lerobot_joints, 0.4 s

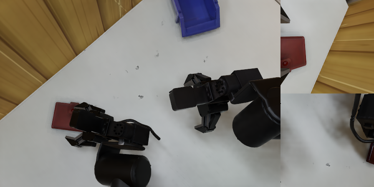R joints 10 -42 27 -147 43 83 75, 264 -194 116, 17 29 -94, 87 -50 0, 107. L joints -14 5 -48 -87 45 5 83, 451 68 57, 66 45 -60, 56 -83 0, 77. Camera 248 1 983, 15 -14 -98, -67 -74 0
{"right_j1.pos": 9.6, "right_j2.pos": -42.1, "right_j3.pos": 27.4, "right_j4.pos": -146.6, "right_j5.pos": 43.2, "right_j6.pos": 82.6, "right_j7.pos": 75.2, "right_grip.pos": 100, "left_j1.pos": -13.6, "left_j2.pos": 4.7, "left_j3.pos": -47.8, "left_j4.pos": -86.6, "left_j5.pos": 45.4, "left_j6.pos": 5.5, "left_j7.pos": 82.8, "left_grip.pos": 72}

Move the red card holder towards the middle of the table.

{"right_j1.pos": 9.6, "right_j2.pos": -42.1, "right_j3.pos": 27.4, "right_j4.pos": -146.6, "right_j5.pos": 43.2, "right_j6.pos": 82.6, "right_j7.pos": 75.2, "right_grip.pos": 100, "left_j1.pos": -13.1, "left_j2.pos": 2.1, "left_j3.pos": -49.4, "left_j4.pos": -84.7, "left_j5.pos": 43.3, "left_j6.pos": 3.8, "left_j7.pos": 84.0, "left_grip.pos": 100}
